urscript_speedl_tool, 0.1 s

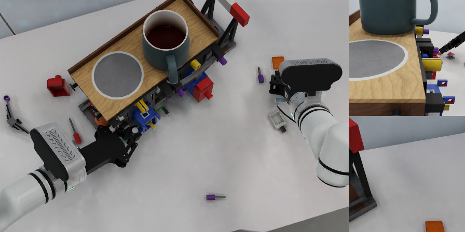R 235 895 368, -3 71 70, 100 0 5, 24. L -80 862 231, 68 47 56, 63 0 -77, 11. Camera 922, 0 96 30, 100 0 0

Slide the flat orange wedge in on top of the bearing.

speedl(in_tool([-0.019, 0.003, 0.044, 0.00, 0.00, 0.00]), a=5) # right
rq_move(156) # right
speedl(in_tool([0.000, 0.000, 0.000, 0.00, 0.00, 0.00]), a=5) # left
rq_move(255) # left
